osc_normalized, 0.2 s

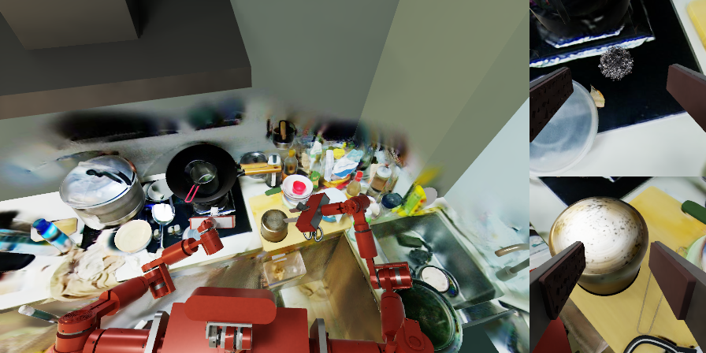R 534 -144 149, 30 64 -71, 90 -43 -1, 48. L 524 164 115, 59 5 -81, 9 -100 0, 73. Camera -90 -61 1135, 65 2 -76, 4 -100 0

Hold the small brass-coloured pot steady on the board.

[0.008, 0.018, 0.004, 0.004, -0.011, 0.008, 0.92, 0.054, 0.006, -0.042, -0.002, 0.000, 0.003, -0.51]
